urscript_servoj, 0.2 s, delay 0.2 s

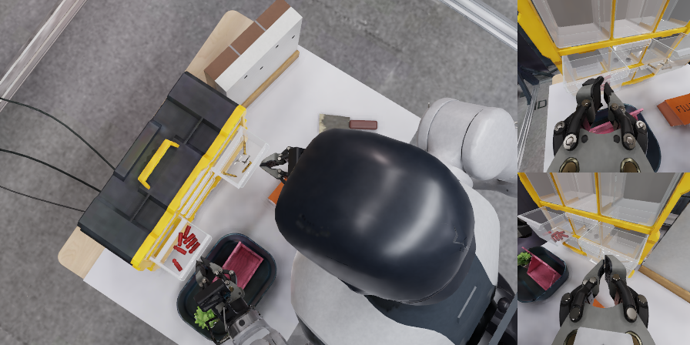R joints -124 -69 72 -110 -88 -2 -15, 283 -93 184, 86 48 -18, 48 -88 -1, 0. L joints 108 -45 -45 -107 61 26 30, 281 158 184, 91 -36 -18, -37 -93 0, 0. Camera 163 116 1601, 8 -13 -99, -85 -53 0
servoj([-2.1564, -1.1966, 1.2526, -1.9254, -1.5391, -0.0304, -0.2630]) # right
rq_move(255) # right
servoj([1.8933, -0.7813, -0.7932, -1.8634, 1.0580, 0.4513, 0.5188]) # left
rq_move(255) # left

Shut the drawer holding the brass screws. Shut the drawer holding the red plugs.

servoj([-1.9704, -1.2315, 1.2608, -1.8565, -1.4930, -0.0851, -0.1603]) # right
servoj([1.7455, -0.8243, -0.8199, -1.8051, 1.0271, 0.3849, 0.4208]) # left
